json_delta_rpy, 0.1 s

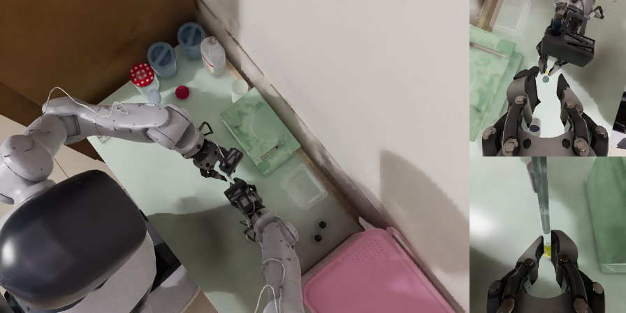R 376 -42 71, 3 88 -47, 100 -3 1, 9. L 369 -17 201, 20 -68 -70, -94 -33 5, 23. Camera 291 -147 1471, 10 12 -99, 78 -63 0

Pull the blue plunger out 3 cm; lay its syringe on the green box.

{"right": {"grip": 0.00}, "left": {"position": {"x": -1.4, "y": 3.6, "z": 13.4}, "rotation": {"roll": -2.6, "pitch": 0.7, "yaw": -1.7}, "grip": 0.20}}
